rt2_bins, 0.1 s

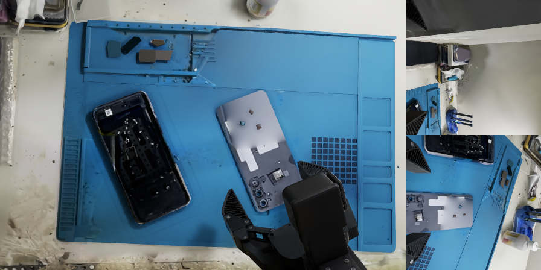R 325 -122 47, 56 22 -80, 37 -93 0, 87. L 261 226 209, 95 -13 -27, -13 -99 3, 108. Camera 305 -1 709, 11 -6 -99, -1 -100 6

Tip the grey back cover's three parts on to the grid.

0 129 126 129 128 128 127 47 128 128 128 128 128 128 0
